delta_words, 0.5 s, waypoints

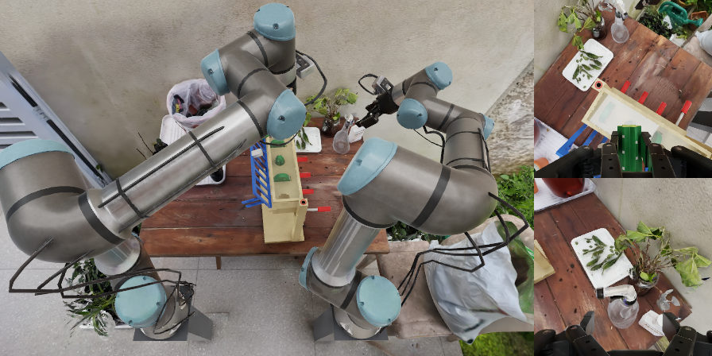R 348 814 756, -39 87 31, 54 -6 84, 80. L 45 624 562, 10 99 10, 58 2 -81, 29. Camera 1036, 0 85 52, 100 0 0

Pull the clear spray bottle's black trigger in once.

R right 1 down 3 away 1 tipaway 0 close 1 L right 162 down 77 away 85 tipaway 1 ccw 18 tipright 1 close 1
